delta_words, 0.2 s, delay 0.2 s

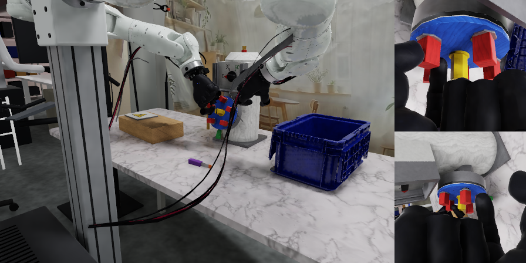R 190 165 878, 37 82 44, 77 1 -64, 28, tips -17 -138 197, -5 -168 191, -30 -138 94, -13 -136 83, 2 -128 80. L 47 211 1035, 22 70 68, 54 49 -69, 16, tips -28 153 183, -17 165 176, -29 139 86, -18 136 76, 1 130 70. Camera 371, 0 29 96, 100 0 0

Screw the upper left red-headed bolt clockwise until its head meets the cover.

R right 0 open 2t501500500i500501500 L tipaway 0 open 11t500500500i500500500
